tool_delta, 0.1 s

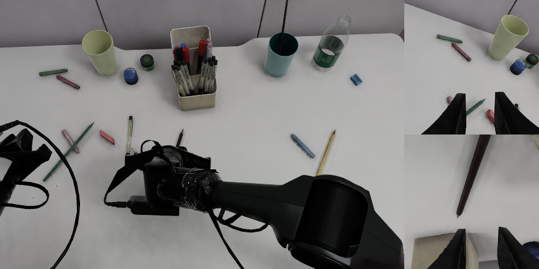R -66 757 273, -4 85 52, -100 -6 2, 21. L -315 608 247, -3 49 87, 92 -32 21, 21. Camera 838, 0 92 39, 100 0 0

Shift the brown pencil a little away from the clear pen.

R511501504505506511501 L500500500500500500501
